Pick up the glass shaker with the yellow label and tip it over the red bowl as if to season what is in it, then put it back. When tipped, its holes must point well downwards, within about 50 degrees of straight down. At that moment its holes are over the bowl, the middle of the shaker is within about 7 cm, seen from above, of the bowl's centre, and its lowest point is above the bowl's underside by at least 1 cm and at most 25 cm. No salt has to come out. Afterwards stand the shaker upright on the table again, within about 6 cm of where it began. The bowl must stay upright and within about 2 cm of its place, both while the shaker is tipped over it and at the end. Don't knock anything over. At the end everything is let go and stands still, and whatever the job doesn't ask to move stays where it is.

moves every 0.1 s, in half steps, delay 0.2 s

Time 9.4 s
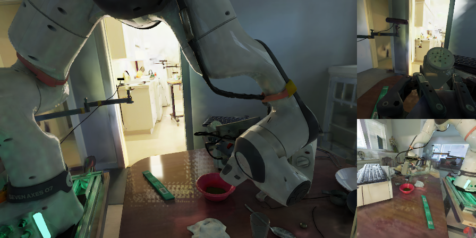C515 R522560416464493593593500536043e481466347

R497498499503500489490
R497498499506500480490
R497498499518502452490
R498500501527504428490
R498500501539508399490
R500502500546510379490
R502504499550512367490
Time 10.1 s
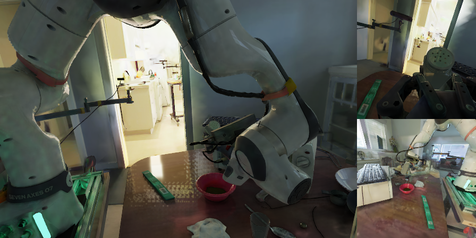C515 R522560416463493593590475535043e481466347

R502508499553512360490
R502508499554512357490
R501508502554512357490
R501510502556512356490
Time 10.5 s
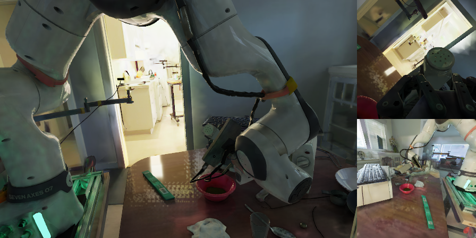C515 R522559416462493592562424520043e481466345

R499510503556514356490
R499510503556514356490
R499512503556514356490
R497512502552512366490
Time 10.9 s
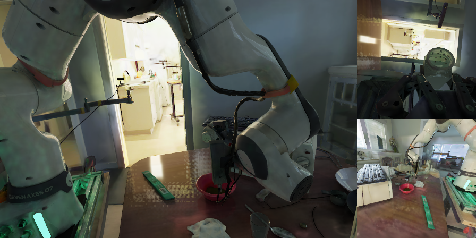C515 R522559416462494592487402488043e480466342

R497512502548512375490
R498512504542510395490
R498514504535508411490
R498514504526508435490
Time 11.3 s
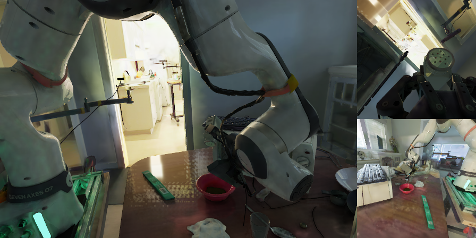C515 R522558416462494592430436468043e480466339

R499514505519506451490
R499514505512506469490
R499514505507504481490
R499514503504504488490
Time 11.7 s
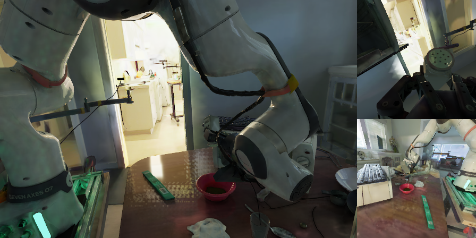C515 R522558416462495592414465463043e479466338

R499514503504504491490
R499514503504504491490
R499514503503504493490
R499512503504504495490
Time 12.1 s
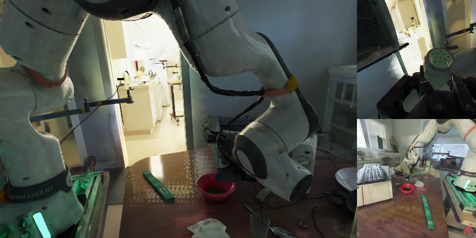C515 R522559416462495592413469462043e479466337

R499508503
hold
hold
hold
